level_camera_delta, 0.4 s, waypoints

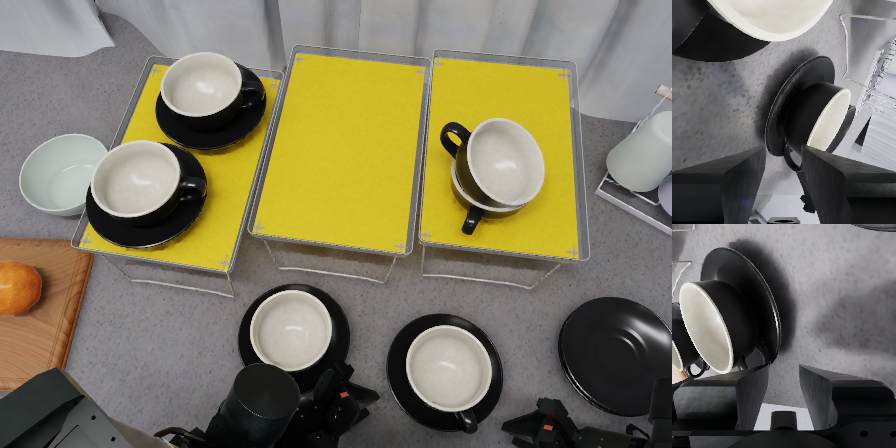R 205 692 51, -63 73 27, 55 66 -51, 27. L 23 673 83, 74 60 30, 39 -75 53, 28. Camera 752, -2 90 43, 100 2 0

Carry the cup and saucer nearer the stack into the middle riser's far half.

R494525516508506506499 L525545502509532515499
